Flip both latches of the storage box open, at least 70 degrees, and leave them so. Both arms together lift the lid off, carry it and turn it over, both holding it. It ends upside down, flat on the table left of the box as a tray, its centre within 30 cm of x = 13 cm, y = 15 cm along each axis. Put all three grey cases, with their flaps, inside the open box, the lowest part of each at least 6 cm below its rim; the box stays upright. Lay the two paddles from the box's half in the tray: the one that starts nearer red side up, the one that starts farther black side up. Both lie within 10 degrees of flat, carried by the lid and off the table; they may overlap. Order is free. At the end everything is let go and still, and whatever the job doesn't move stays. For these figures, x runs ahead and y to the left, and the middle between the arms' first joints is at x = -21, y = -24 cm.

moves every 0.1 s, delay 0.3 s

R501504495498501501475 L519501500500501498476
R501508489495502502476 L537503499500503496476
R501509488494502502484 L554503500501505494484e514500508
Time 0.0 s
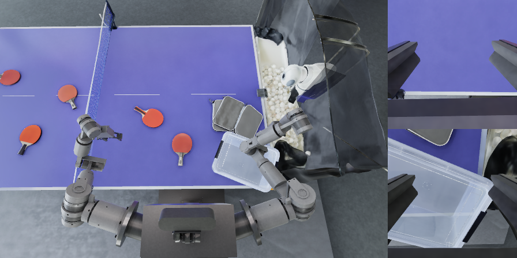C570 R610787341501600498600499500074e569756317 L370798340501600503600499504074e344768300

R501509488494502502500e495496500 L566504500501505493500e516499509
R502511486493503503500e494495501 L568505499501505493500
R502512486492503503500 L570505500501505493500
R501514483491503503500 L570505499501505493500
R502516481490503503500 L570505499501505493500e532503506
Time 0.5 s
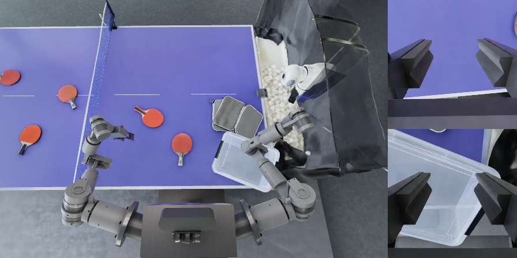C570 R612791336496599489600503496048e570756318 L396799341511599504599489498049e353769304

R503517480490503503500e500502499 L569505498501505494500e533502505
R503517480490504503500e499500499 L569506498501504494500
R502514481490504503500 L571506497500504495500
R503512481491503504500 L570506497500504495500
R504511481492504504500 L570505497501504495500
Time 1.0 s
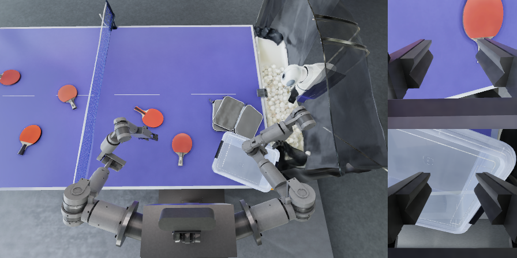C570 R613798327489596473599509489048e572757318 L434801342524597505597476489049e373771308

R504511482492504503500e504498503 L569504497501503495500
R504510482492504504500e502495504 L570502497501503495500
R504509482492504504500 L570502496501504495500
R506504483494505505500 L570501496502504495500
R507499484497506506500 L570500496502504494500e529484505
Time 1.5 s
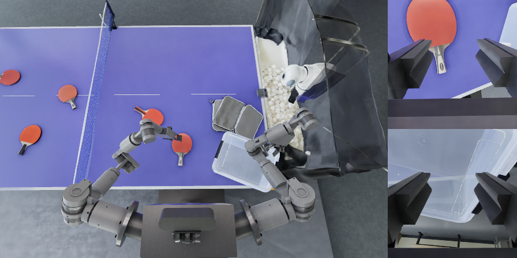C570 R615805318479589459597514481048e576758318 L473803342534594505593467483049e395769309

R508499484497506505500e513493508 L569500495502504494500e526480508
R508499484497505505500e512490510 L569500496502503495500
R506500488497504504500 L570499496502503494500
R505503490497504503500 L570500495502504494500e532476501
R504505492499503502500 L567503495502504494500e531473503
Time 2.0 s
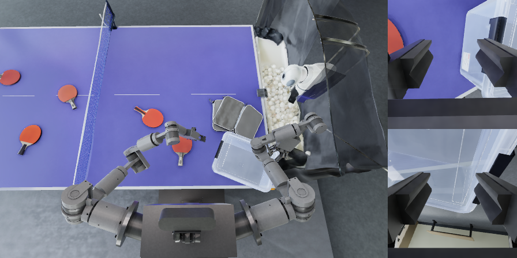C570 R618805310466582455593522471048e584756321 L511802341544590506588458475049e413761311

R503506493499502501500e501496503 L563505497502503495500
R501507495499501501500e499495503 L545510497501502496500
R501507495499501502500 L528513496
R501504496 L512509498e503487506
R500502497 L502503500
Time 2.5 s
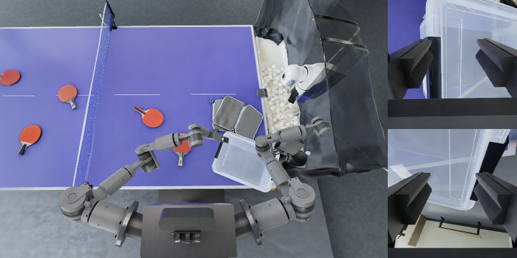C570 R621807306459579455590526465048e589755323 L547803340554584506581450468049e430750310

R499501498 L499503500
R499502498 L499503499
R500502498 L499503499
R500501498 L499503499
L499502500
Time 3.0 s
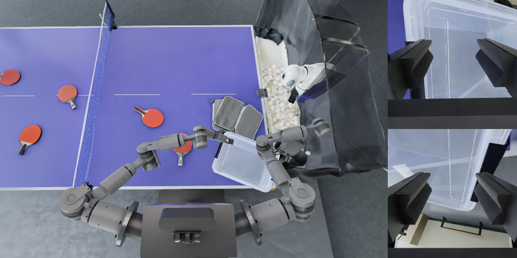C570 R621808306457579455589528464048e590754324 L552805339555583506580450467049e433745311

hold
R502508500 L498508502
R505514501 L496515504
R503513501 L497514503
R501510500 L499511500e494495507
R500505500 L500506500e494493508
L499502502
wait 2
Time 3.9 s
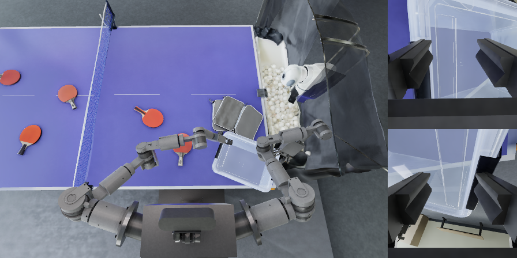C570 R622813306458579456589527463048e591756323 L551810340555583506580449468050e432746312

R503500499 L497500501
R506500497 L494500502
R508500496 L492500503
R510501496 L491501504e488494512
R511501496 L490501505e486492514
R511500495 L489499506
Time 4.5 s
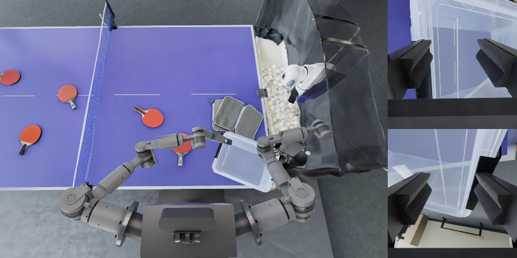C570 R623812306457579456589527463048e592756323 L550810340555583505580449467050e430745313

R513501495 L487502506
R514503494 L486503506
R513507494 L487507505e484499509
R512511495 L488511505e486499508
R511507496e507500500 L491515505
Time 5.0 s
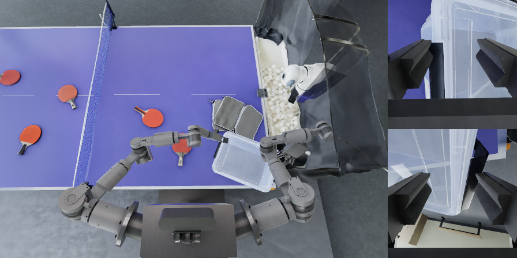C570 R629813303458579455589527464049e596757323 L544811343555583506580450467050e424744317

R510502496e506498502 L494518503
R511500495 L492511503
R512500495 L489503504
R513501494 L487502506
R513502494 L487503506e485497508
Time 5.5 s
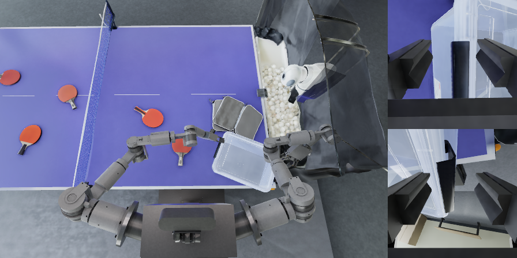C570 R635817301458579455589527464049e602758322 L539817345555583505580449468050e418746319

R511505495 L488506505e487497507
R509507496 L489508505
R507508497 L493509503
R505509498 L495510502
R502493504504501502500 L501490502498501497500
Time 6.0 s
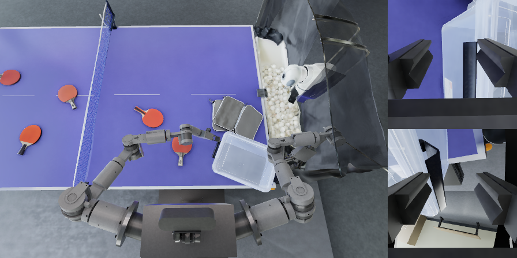C570 R641818298458579455589527464049e607758322 L533819348555583506580450468050e412746322

R501476510508502504500 L506470503496502495500
R501478521517507510500 L517473506491504491500
R499484532526511516500 L526482508486505487500
R497492532526511516500 L527497503489502490500
R494500529523509515500e532483501 L524509498494500495500
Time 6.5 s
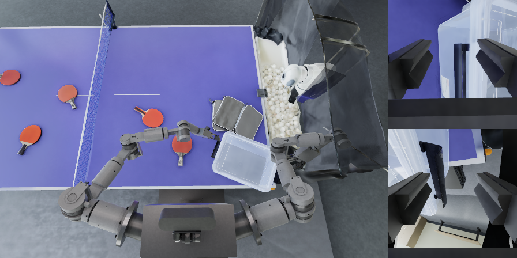C570 R643815301452580464586536465049e613756322 L534815349560580500576444467050e411745322

R490507519514506509500e514489502 L513508497
R487512511507504504500 L505501497
R491508505503501502500 Le500494503
R498502501 Le499494503
hold
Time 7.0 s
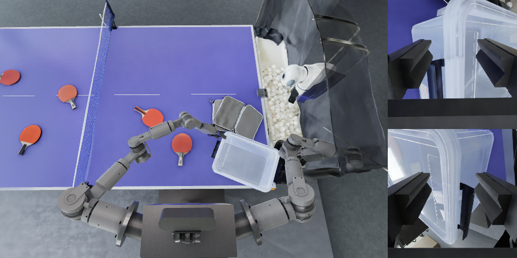C570 R640814314430572503568567472049e628748324 L544815350568572488567432472050e421744319

hold
hold
hold
R494505500500500500495 L505505499500500500495
R489511500500500500495 L511511498500500500495
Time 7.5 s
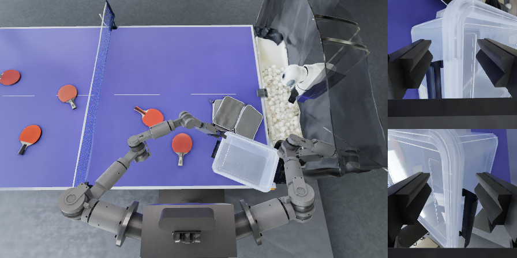C570 R638815315430571504567569473049e627749324 L544815350569572488567431473050e422743319

R489511501 L511511497
R490510501 L510509497
R495505500500500500495 L506505498500500500495
R499501500500500500495 L502501498500500500495
R500500500500500500491 L500499500500500500491
